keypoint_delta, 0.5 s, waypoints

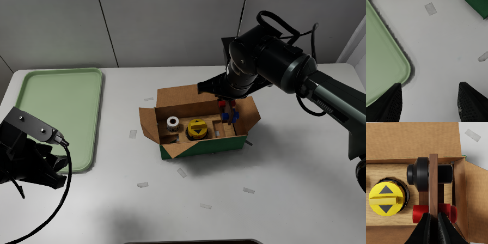R 110 510 394, -4 95 31, 99 0 12, 6. L -255 487 224, 28 82 50, 87 0 -49, 42. Camera 698, 0 85 53, 100 0 0

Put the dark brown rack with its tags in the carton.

R498553493505499507494498505 L500500500496500502504500498
